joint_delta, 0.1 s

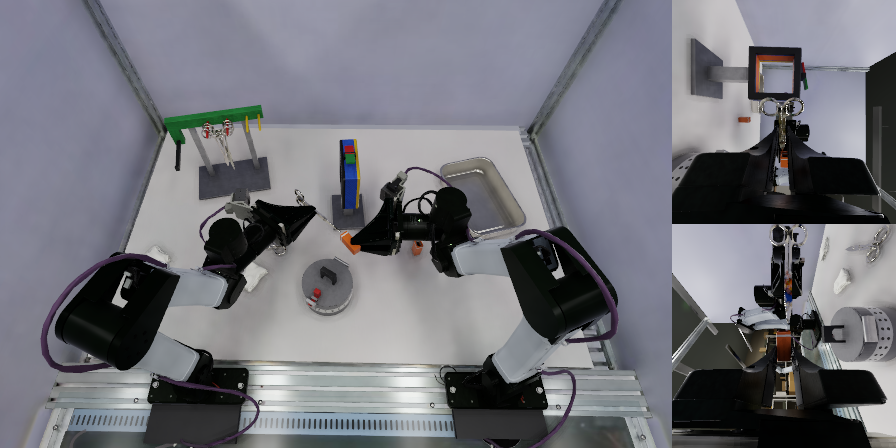R joints 22 99 38 60 -67 88, 251 -18 194, 2 100 -1, 1 -1 -100, 21. L joints -22 88 20 67 17 -90, 328 86 186, 78 -63 -1, 1 0 100, 11. Camera -110 12 854, 52 2 -85, 2 -100 -1

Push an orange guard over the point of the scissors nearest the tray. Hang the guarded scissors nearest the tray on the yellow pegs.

R500501498495503495479 L501496499512500499489
